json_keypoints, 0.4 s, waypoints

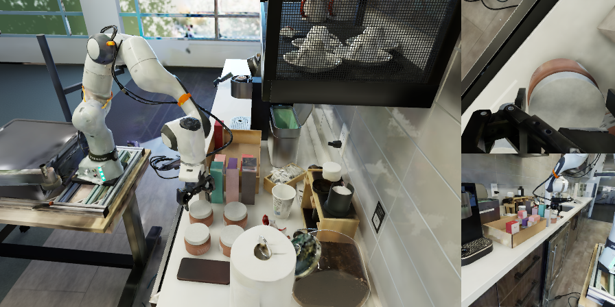R 504 -288 68, 0 -3 -100, 72 69 -2, 87. Camera 729 -1108 862, -10 83 -55, 99 12 0
{"arm": {"points": [503.6, -285.0, 188.4, 465.3, -325.4, 69.4, 542.5, -251.2, 67.5]}}

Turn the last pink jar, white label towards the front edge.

{"arm": {"points": [518.7, -300.3, 180.4, 480.2, -337.6, 60.4, 556.5, -262.1, 60.4]}}
